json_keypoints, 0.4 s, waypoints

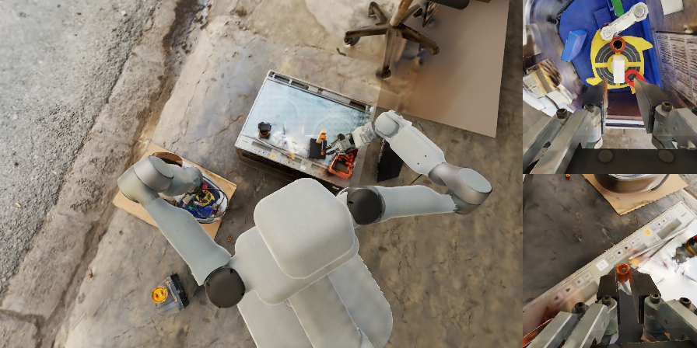R 257 -357 346, 22 69 -69, 95 -1 30, 12. L 404 211 168, 0 0 -100, 96 29 0, 26. Camera 23 89 1531, 23 -13 -96, -49 -87 0
{"right": {"points": [230.0, -439.4, 429.0, 241.5, -356.7, 341.3, 272.0, -356.9, 351.0]}, "left": {"points": [404.1, 211.1, 287.6, 425.9, 218.0, 167.6, 382.3, 204.7, 167.6]}}

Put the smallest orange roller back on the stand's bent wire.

{"right": {"points": [230.0, -437.4, 422.6, 247.4, -360.8, 330.8, 273.1, -359.5, 341.0]}, "left": {"points": [403.9, 211.1, 287.7, 426.1, 218.1, 167.7, 381.9, 204.5, 167.7]}}
